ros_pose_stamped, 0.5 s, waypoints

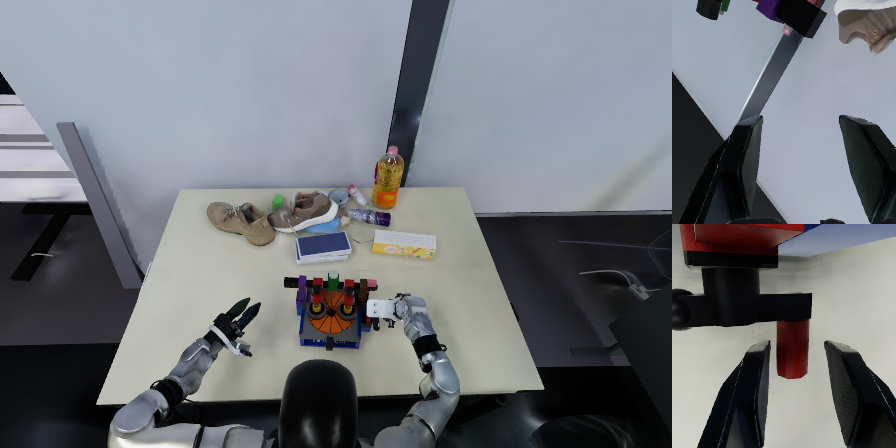R 405 -162 46, 35 27 -90, 93 4 38, 30. L 316 198 198, 83 -55 1, 49 72 -49, 44. Camera -84 -17 987, 66 2 -75, 7 -100 3
right_pose: {position: {x: 0.4045, y: -0.1621, z: 0.0456}, orientation: {x: 0.656, y: 0.719, z: 0.225, w: 0.040}}
right_gripper: {position: 0.0296}
left_pose: {position: {x: 0.3156, y: 0.1978, z: 0.1984}, orientation: {x: 0.026, y: 0.702, z: -0.373, w: 0.606}}
left_gripper: {position: 0.0439}

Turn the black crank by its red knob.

right_pose: {position: {x: 0.3895, y: -0.1729, z: 0.0782}, orientation: {x: 0.656, y: 0.721, z: 0.219, w: 0.034}}
right_gripper: {position: 0.0305}
left_pose: {position: {x: 0.3157, y: 0.1980, z: 0.1984}, orientation: {x: 0.026, y: 0.702, z: -0.373, w: 0.606}}
